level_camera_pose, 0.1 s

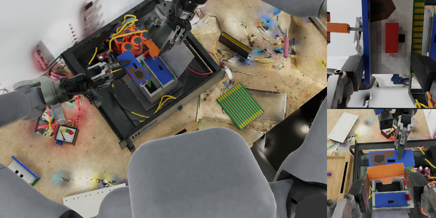R -23 968 457, -52 76 -39, -64 -5 77, 48. L -101 1078 447, 93 2 37, -1 100 -1, 55. Camera 1293, 0 96 28, 100 0 0
R494742364448576461436495577048 L475769362593502537499600499055

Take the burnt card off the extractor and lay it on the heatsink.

R496742362448577462432491573002 L472769357592505539497600494015
